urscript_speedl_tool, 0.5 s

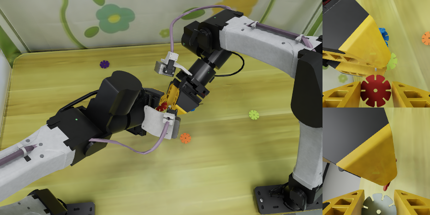R 51 572 282, -62 46 -64, -22 68 70, 31. L 21 565 280, 63 60 49, -13 70 -70, 31. Camera 736, 4 90 44, 100 -4 0

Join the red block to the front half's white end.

speedl(in_tool([0.000, 0.000, 0.000, 0.00, 0.00, 0.00]), a=5) # right
rq_move(202) # right
speedl(in_tool([0.008, 0.003, 0.005, 0.00, 0.00, 0.00]), a=5) # left
rq_move(200) # left
